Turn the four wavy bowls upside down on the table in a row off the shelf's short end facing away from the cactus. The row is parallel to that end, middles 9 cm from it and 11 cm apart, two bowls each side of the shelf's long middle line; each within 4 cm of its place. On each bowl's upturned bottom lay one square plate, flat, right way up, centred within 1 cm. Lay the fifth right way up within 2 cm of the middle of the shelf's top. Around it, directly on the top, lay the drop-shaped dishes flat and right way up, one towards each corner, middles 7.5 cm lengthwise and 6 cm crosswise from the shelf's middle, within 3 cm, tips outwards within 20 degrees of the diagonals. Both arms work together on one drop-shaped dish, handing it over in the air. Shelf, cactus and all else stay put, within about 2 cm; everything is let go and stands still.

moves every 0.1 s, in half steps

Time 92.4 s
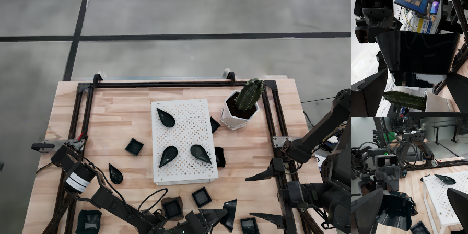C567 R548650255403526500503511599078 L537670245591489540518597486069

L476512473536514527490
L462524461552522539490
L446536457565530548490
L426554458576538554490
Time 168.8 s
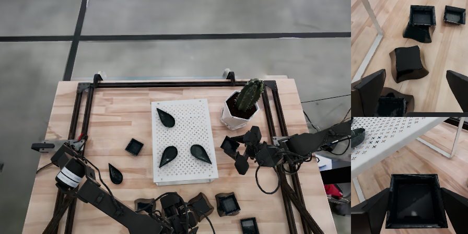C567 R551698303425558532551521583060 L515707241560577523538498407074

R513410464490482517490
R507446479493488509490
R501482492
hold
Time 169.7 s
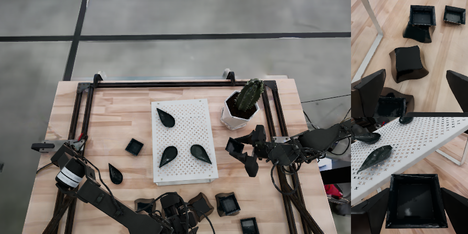C567 R552689299420555524544526586060 L515707241560577523538498407074

R461482493509486491490
R438474490512478486490
R418470493514470484490
R403470499516466484490
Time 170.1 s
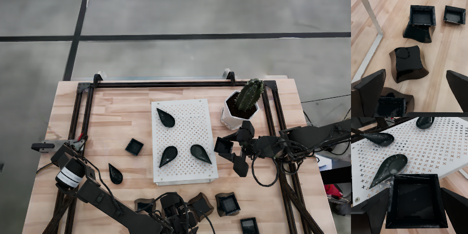C567 R539684298423561516531516594060 L515707241560577523538498407074

R391476513516464488490
R384482522517462492490
R386490534515464494490
R397496540514468498490
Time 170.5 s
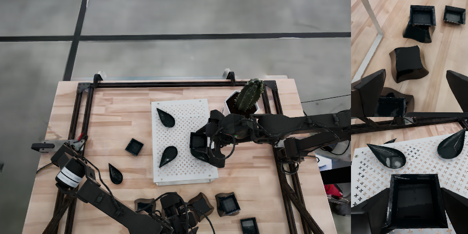C567 R516681303424565503507505600060 L515707241560577523537498407074

R413502544512472500490
R437504539508478501490
R461504526506486501490
R485502510
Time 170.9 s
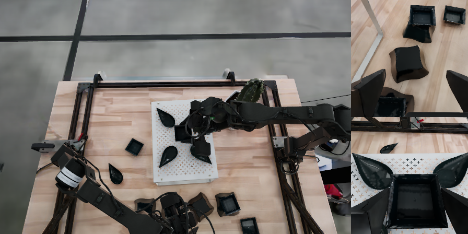C567 R505683310424565495494500600060 L515707241560577523538498407074

hold
hold
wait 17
R500514500
R500524500498500498490
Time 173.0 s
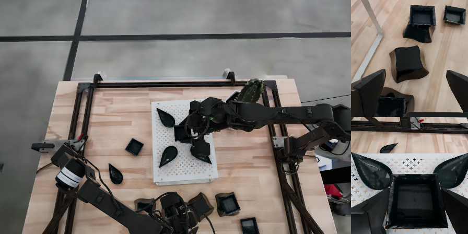C567 R505684310424565495494500600060 L515707241560577523538498407074

R500532498
R500522498
R500516500
R500516500
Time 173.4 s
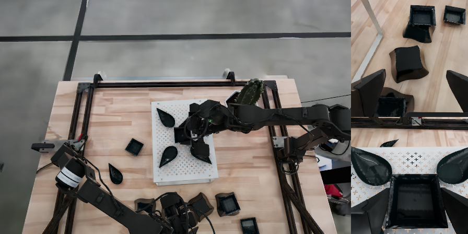C567 R505688309424565495494501600060 L515707241560577523537498407074

R500516500
R500514500
R500508500500498500514
R502504500500498500513
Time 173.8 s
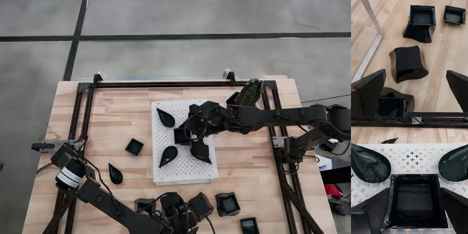C567 R505690309424565494494501600065 L515707241560577523538498407074

R500500500500500500511
hold
hold
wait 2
R510480501
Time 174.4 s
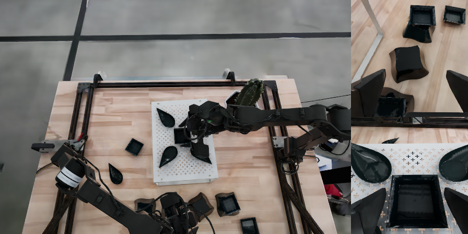C567 R505689309424565494493501600071 L515707241560577523537498407074

R520462501
R540440499502506500500
R556430496504514497500
R568432493506516497500
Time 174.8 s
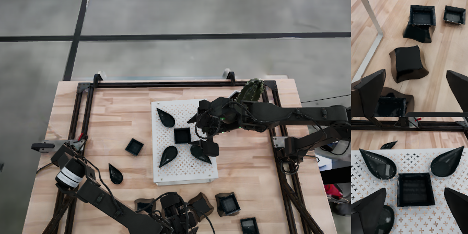C567 R514678309425566500499499600071 L515707241560577523538498407074

R573438490504514497500
R575444490504512497500
R577444487504512497500
R579444487504514499500
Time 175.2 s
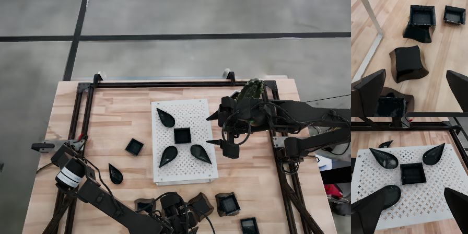C567 R528666306426567508507496600071 L515707241560577523537498407074

R579444487504514499500
R548466493502508500500
R516488498
hold
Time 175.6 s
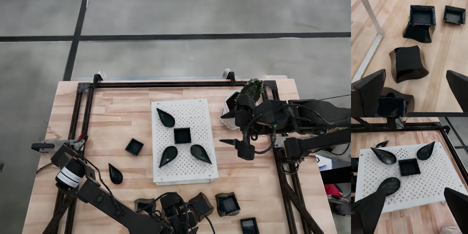C567 R536660305427567514513494599071 L515707241560577523537498407074

hold
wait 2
L470502500500484498495
L440504502499470494495
L454504500497478494500
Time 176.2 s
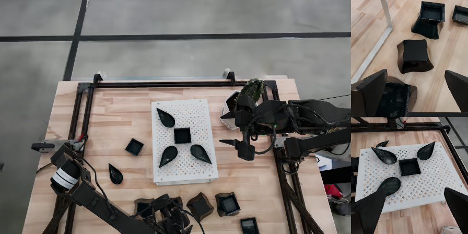C567 R536660305427567513513494599071 L509708241559575530548497412070

L456504502497478494500
L442504506499470494500
L456502500497476494500
L454504502497478494500
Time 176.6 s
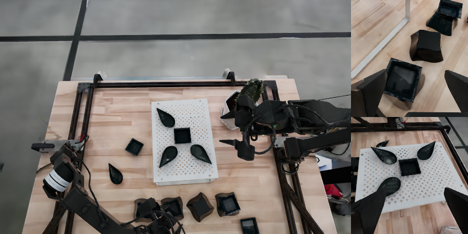C567 R536660305427567513513494599071 L500708242556573539561494421070

L440504506499470492500
L454502500499478494500
L454504502497476494500
L442506504497472492500
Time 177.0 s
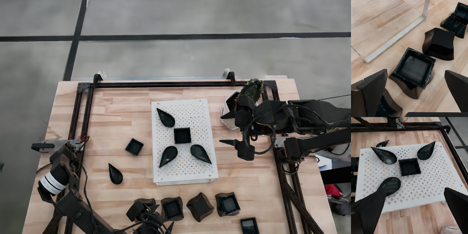C567 R536660305427567513513494599071 L489708242552571548574491433070

L454504502497478494500
L460504501499480494500
L458502502499478494500
L451504499497476494500
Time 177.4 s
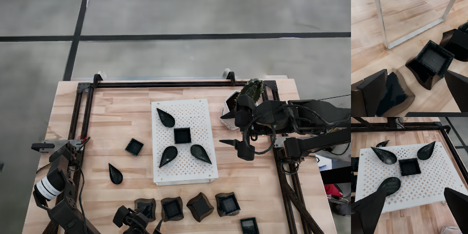C567 R536660305427567513513494599071 L480709243547569556583487446070

L474502500497486496500
L480502501500490498500
L478502501500490498500
L476502499500488498500
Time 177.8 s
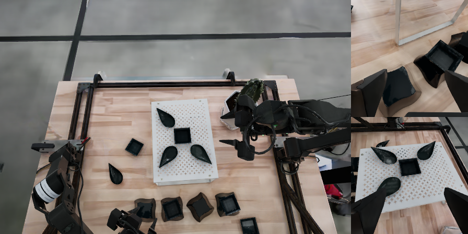C567 R536660305427567513513494599071 L475709243543568559587485453070

L482500500498490498500
L486500500498492498500
L488502500500494498500
L488502500
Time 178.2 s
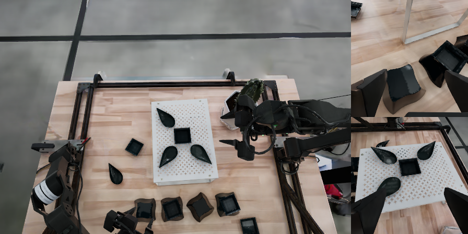C567 R536660305427567513513494599071 L472709243541568561589484458070

L488502500500496498500
L490502501500494498500
L490500501498494498500
L494500499
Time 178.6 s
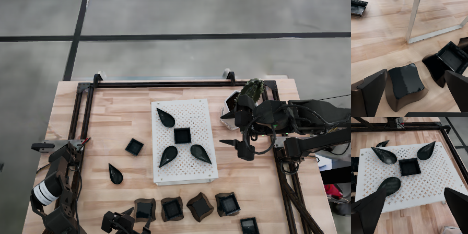C567 R536660305427567513513494599071 L470709243540568562590482461070

hold
hold
hold
L495506511498492502500
L481524541493474507500
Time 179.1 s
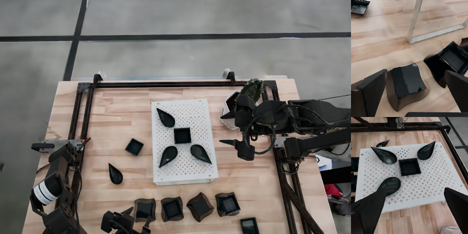C567 R536660305427567513513494599071 L469710245537569563592483465070

L458544578486450512500
L434556604482430517500
L410558609482416519500
L395550603486410518500
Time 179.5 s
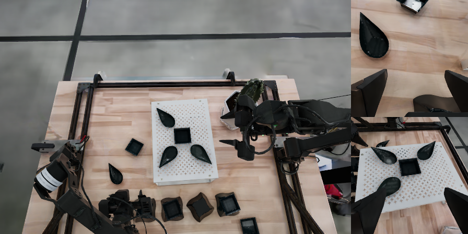C567 R536660305427567513513494599071 L454720265496577563599492515070

L395538585492414515500
L411526561496430513500
L442514532499456508500
L475504511500482502500
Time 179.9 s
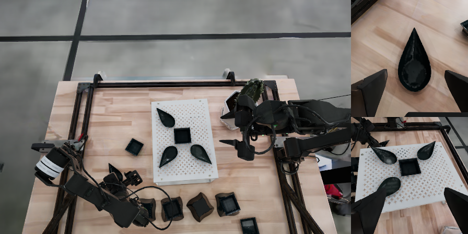C567 R536660305427567513513494599071 L439724275466577554584499555070

L494502501
hold
hold
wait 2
L501516504
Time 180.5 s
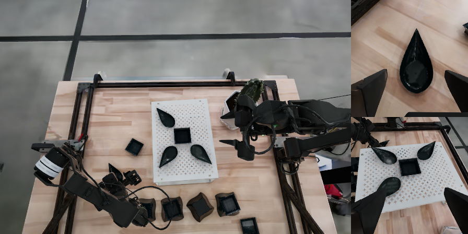C567 R536660305427567513513494599071 L439724275466577554584499555070

L499532508
L497532510
L495526509
L497514505500502500460
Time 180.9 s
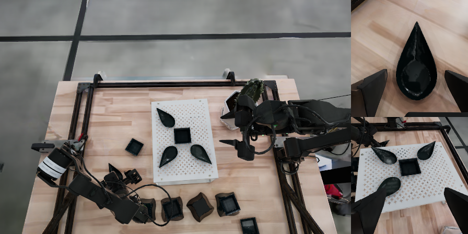C567 R536660305427567513513494599071 L438729277466577553583499555070

L498506502500502500460
L500500500500500500460
L500500502500500500460
L500500500500500500460
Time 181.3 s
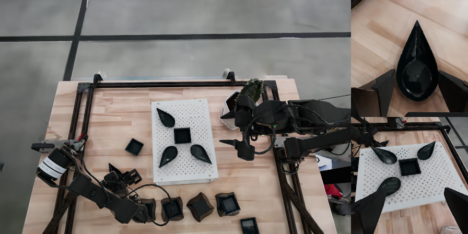C567 R536660305427567513513494599071 L438730277466577554584499555049

L500500500500500500460
L503482495
L507462489
L515444490495514495490
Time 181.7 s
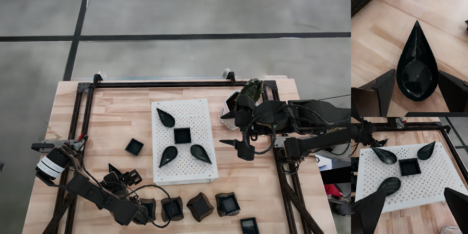C567 R536660305427567513513494599071 L439725276468578554585498553049

L518438496489528491490
L527432508484536488490
L530430516484536488490
L536426525486536490490
